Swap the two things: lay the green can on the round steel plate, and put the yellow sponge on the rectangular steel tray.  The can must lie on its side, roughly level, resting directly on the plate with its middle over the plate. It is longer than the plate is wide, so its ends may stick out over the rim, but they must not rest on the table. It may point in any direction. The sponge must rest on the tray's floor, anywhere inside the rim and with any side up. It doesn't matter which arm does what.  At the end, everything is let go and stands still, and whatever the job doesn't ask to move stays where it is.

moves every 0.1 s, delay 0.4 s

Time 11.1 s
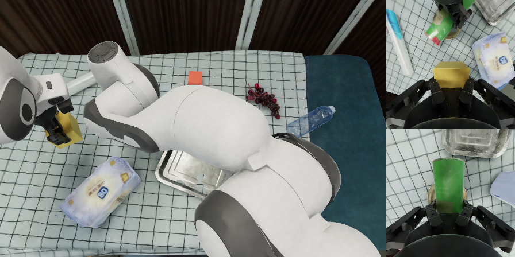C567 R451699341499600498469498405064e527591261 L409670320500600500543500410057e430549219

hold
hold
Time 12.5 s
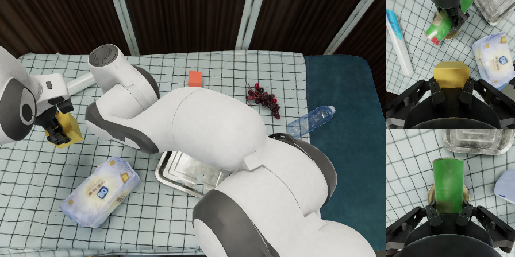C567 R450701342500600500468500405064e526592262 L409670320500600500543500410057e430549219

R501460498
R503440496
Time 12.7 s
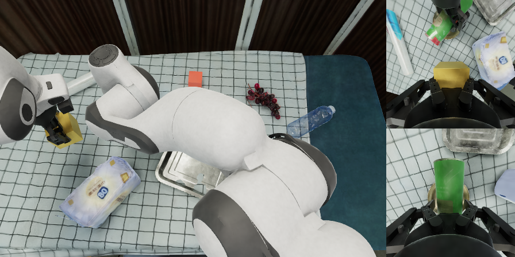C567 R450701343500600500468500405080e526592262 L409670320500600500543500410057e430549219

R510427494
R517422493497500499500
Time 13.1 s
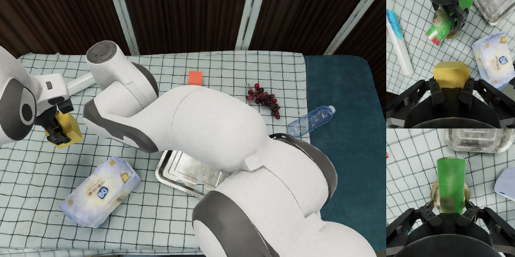C567 R449697345499600502468502405085e526591261 L409670320500600500543500410057e430549219

R567469502494498500500 L544500491
R582483504494498500500 L562500487
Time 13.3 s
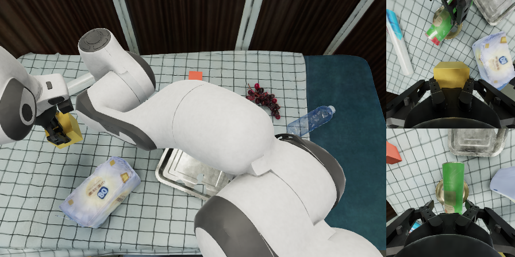C567 R450686346500600504467504406085e527587259 L409670320500600500543500410057e430549219

R593491504494498500500 L578499482
R596493504495498500500 L587498479
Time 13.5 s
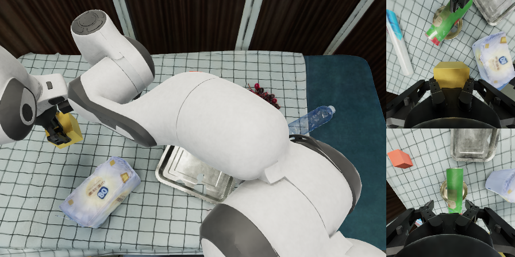C567 R452675348500600505467505406085e529582257 L410670320500600500542500409057e430549219

R595491503496497501500 L589498478
R592490503497497501500 L588498478501497501490
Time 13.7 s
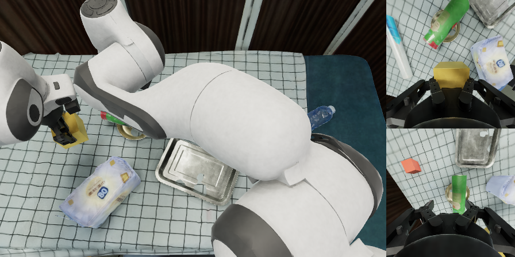C567 R461670351500600505466504406085e533579256 L416671320500600500541500409057e431548218

R589489504497497501500 L586499478501497501490
R587490505498497502500 L585499479501497501490
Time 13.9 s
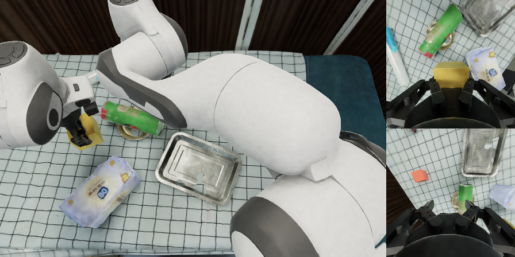C567 R474669356501600503466503406085e538576256 L428671318501600499541499409057e434548217

R581491505498498502500 L584500480501497501490
R575492504498498502500 L584500481501497500490
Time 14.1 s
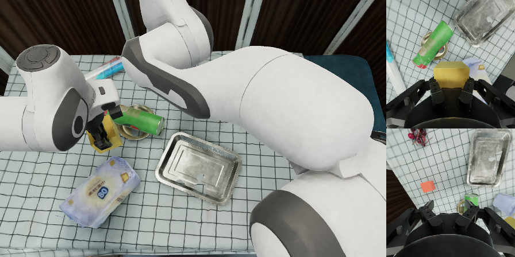C567 R489668359501600502466502406085e543574256 L442671316501600499540499408057e436547215

R557494500497497502500 L580505484501496500490
R541495496497497502500 L577510488501496500490
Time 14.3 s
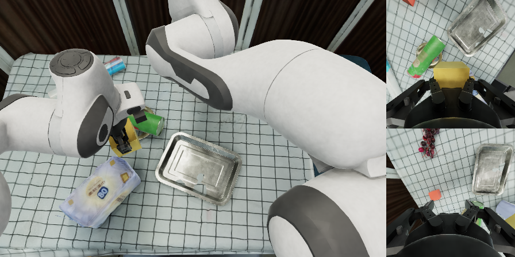C567 R503666363502600502466502406085e548572255 L456670313500600499540499408057e438547213

R520496492497497503500 L566525493500496500490
R506497490497497503500 L557538497500497500490
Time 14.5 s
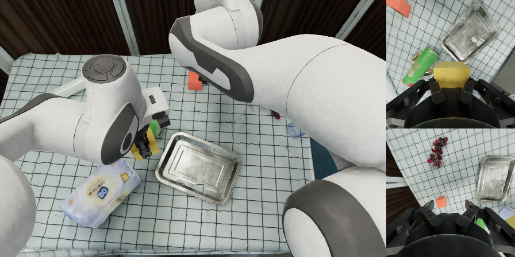C567 R516665367502600502466503406085e552571255 L469670310500600499540499408057e440547213

R498497489497497503500 L540550502
R496497489497498502500 L528558505
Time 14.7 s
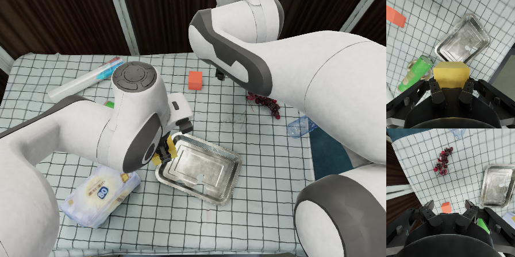C567 R526664369502600502466503406085e555571255 L481670307500600500540500408057e442547213

R497497489497498502500 L516558507
R497497489497498502500 L510555508
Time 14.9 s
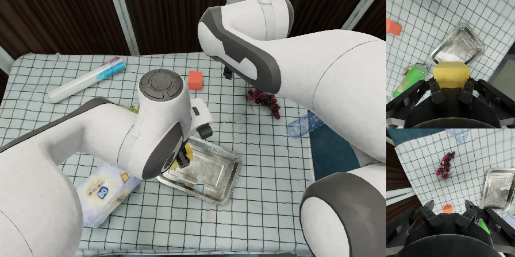C567 R530664370502600502466503406085e556571255 L492672304501600500541500409057e444548215

R498497489497498502500 L507547509
R499498490 L506541510
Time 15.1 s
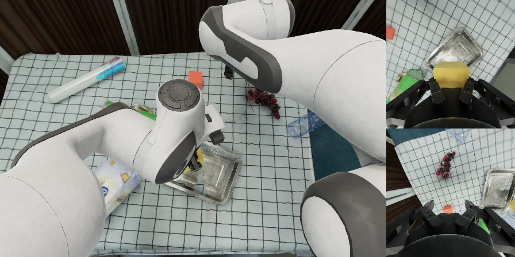C567 R530664370502600502466503406085e556571255 L497679303501600500541500409057e446550220

R500499493 L505533510
R501500495 L505528509
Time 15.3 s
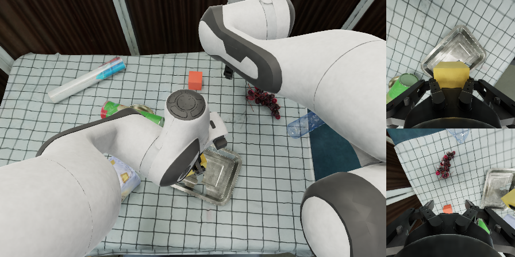C567 R530664370501600502467502406085e556571255 L499687303501600500541499409057e448552226

R502501497 L505522508
R502501499 L505517508
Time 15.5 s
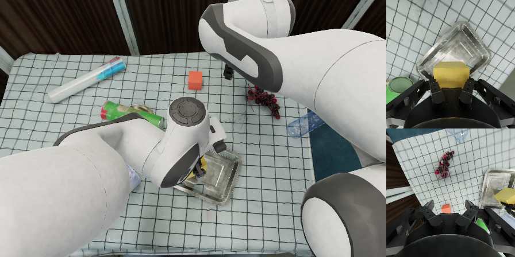C567 R529664369500600500468500405085e556571255 L499694303501600499541499409057e449554231

R502501500 L505511507
L505507507
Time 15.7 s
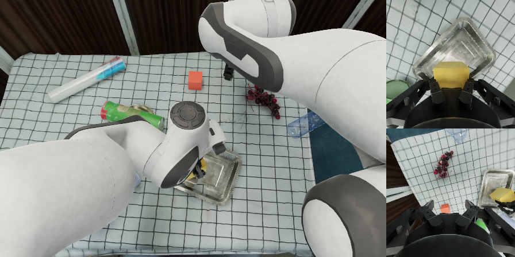C567 R529663368500600500468500405085e556570255 L499698303501600499542499409057e450556234

L504505507
L504504507
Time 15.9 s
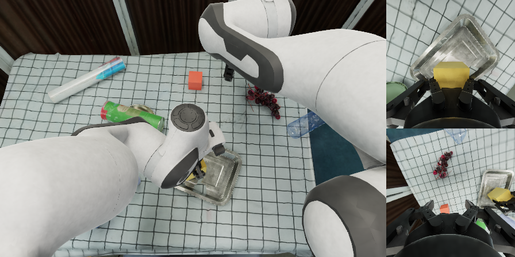C567 R529663367500600499468499405085e556570254 L499701303501600499542498409057e451557236

L503504507
L503504506
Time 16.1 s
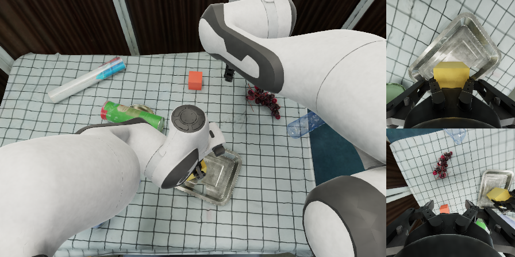C567 R530663367500600499468499405085e557570254 L500702303501600499542498409057e451558238

L503504504
L502502502
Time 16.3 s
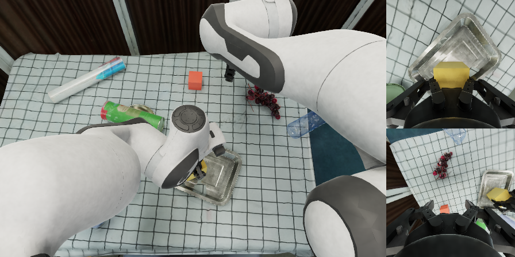C567 R530663367500600499468499405085e557570254 L500703304501600499542499409057e451558238

hold
hold
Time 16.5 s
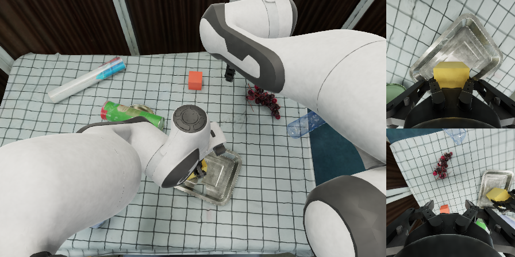C567 R530663367500600499468499405085e557570254 L500703304500600500542500409057e451559238

hold
hold
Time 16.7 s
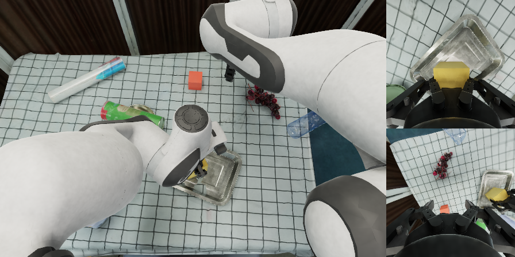C567 R530663367500600499468499405085e557570254 L500703305500600500543500410057e452559239

hold
hold
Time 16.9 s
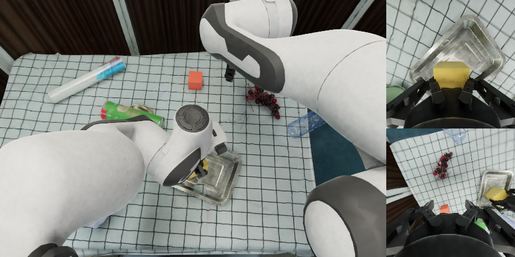C567 R530663367500600499468499405085e557570254 L501704305500600500543500410057e452559240

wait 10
L499500498
L499500498
L499500498500500501528
L499500498500500501528
L499500498500500501528
L499500499500500500522
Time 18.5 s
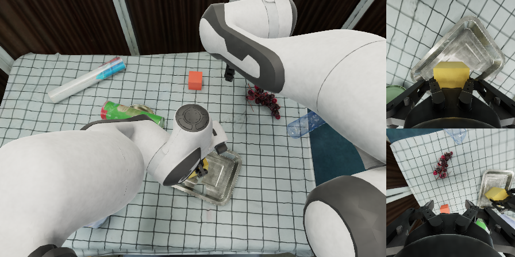C567 R530663367500600499468499405085e557570254 L501703306500600500543500410057e452559240

L499500500500500500514
L499500500500500500506
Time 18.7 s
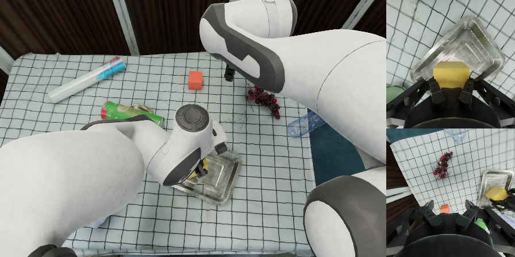C567 R530663367500600499468499405085e557570254 L501703305500600500543500410060e452559239

L499491500
L499483500
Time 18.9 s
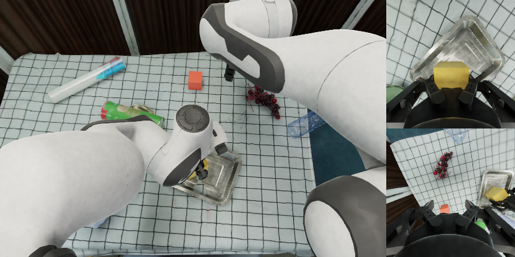C567 R530663367500600499468499405085e557570254 L501703305500600500542500409075e452559239

L500466500
L500451499
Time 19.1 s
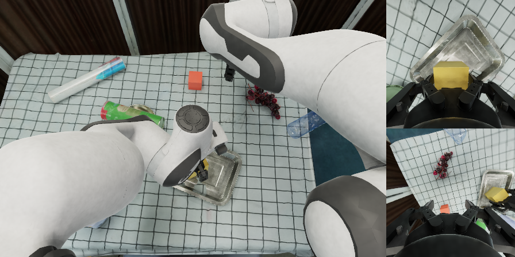C567 R530663367500600499468499405085e557570254 L501703305500600500543500409085e452559239

L501439497
L501433496
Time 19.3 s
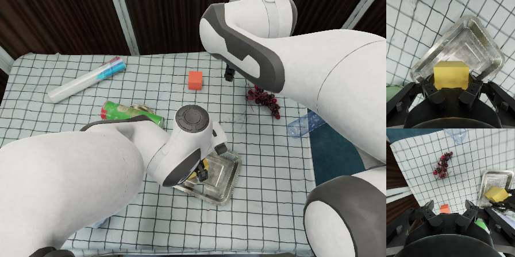C567 R530663367500600499468499405085e557570254 L501703305500600501543501409085e452559239

L500441496
L499452497
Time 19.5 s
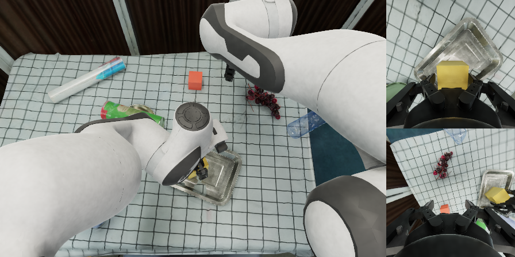C567 R530663367500600499468499405085e557570254 L500699306499600501543502410085e451557236

L500472497497501499500
L501488497497502499500
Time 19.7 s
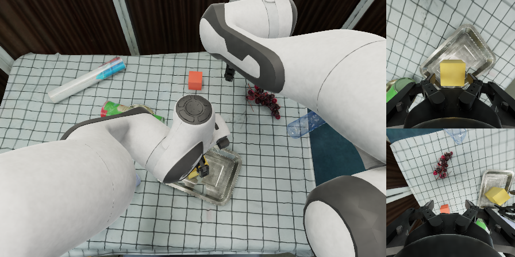C567 R530663367500600499468499405085e557570254 L501690306499600502544502410085e450554230

L502498498496502498500
L503503498496502498500
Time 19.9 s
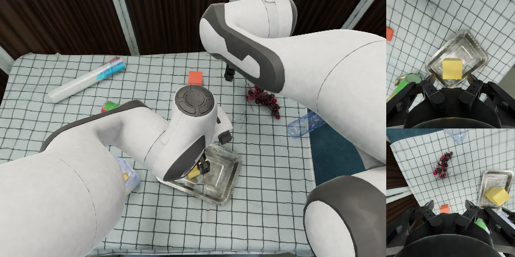C567 R530663367500600499468499405085e557570254 L501681306499600503544503410085e448551224

L503503499496502498500
L503503499497502498500
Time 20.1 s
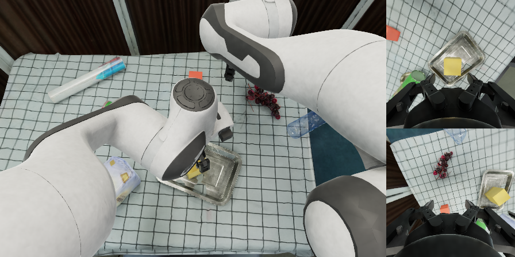C567 R530663367500600499468499405085e557570254 L500676306498600503544504410085e447550220

L504503500497501498500
L503502501
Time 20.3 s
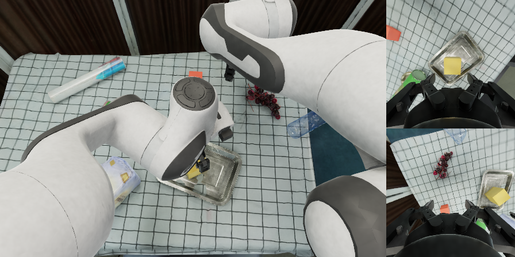C567 R530663367500600499468499405085e557570254 L500675305498600503544504410085e447550220

L503502502
L503501503
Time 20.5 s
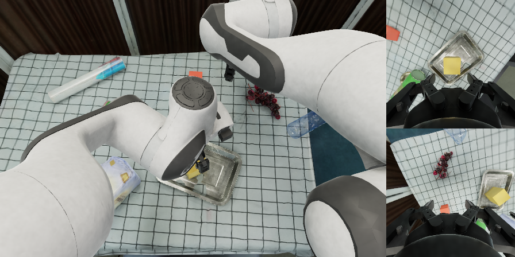C567 R530663367500600499468499405085e557570254 L500675305498600502544503410085e447550220

L503500503
L502500502
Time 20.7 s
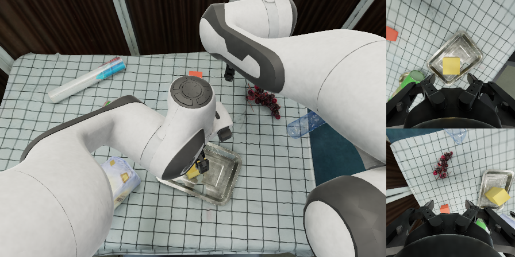C567 R530663367500600499468499405085e557570254 L500676305499600501543501410085e447550220

hold
hold
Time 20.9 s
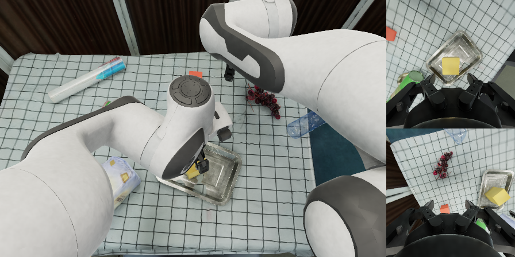C567 R530663367500600499468499405085e557570254 L500676305500600500543500410085e447550220

hold
hold
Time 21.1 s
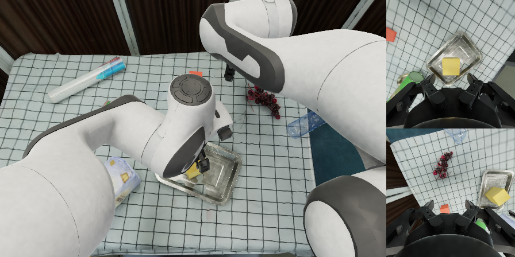C567 R530663367500600499468499405085e557570254 L501676305500600500543500410085e447550221

hold
hold
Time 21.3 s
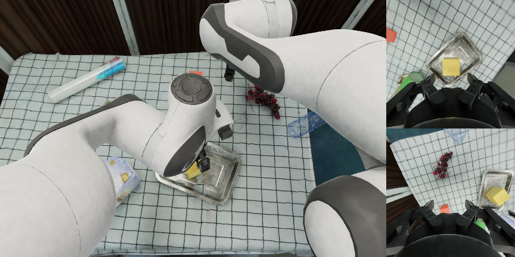C567 R530663367500600499468499405085e557570254 L501676305500600500543500410085e447550221

hold
hold
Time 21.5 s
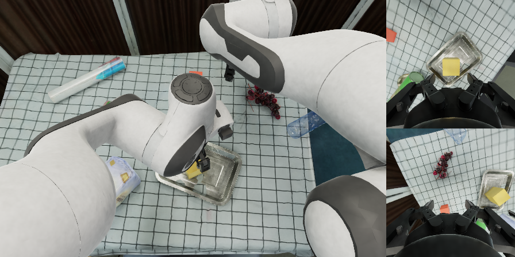C567 R530663367500600499468499405085e557570254 L501676305500600500543500410085e447550221

hold
hold
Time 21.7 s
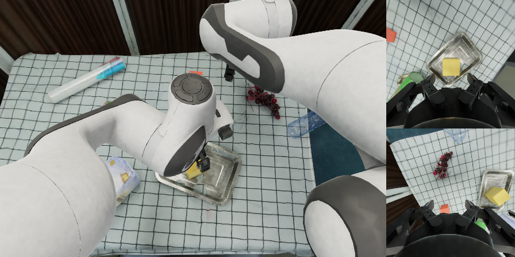C567 R530663367500600499468499405085e557570254 L501676305500600500543500410085e447550221

hold
hold
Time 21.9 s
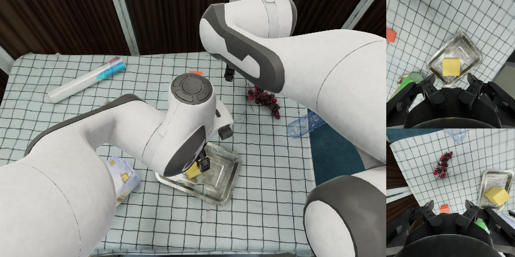C567 R530663367500600499468499405085e557570254 L501676305500600500543500410085e447550221

hold
hold
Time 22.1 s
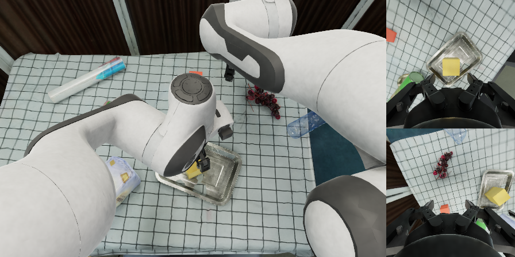C567 R530663367500600499468499405085e557570254 L501676305500600500543500410085e447550221

done
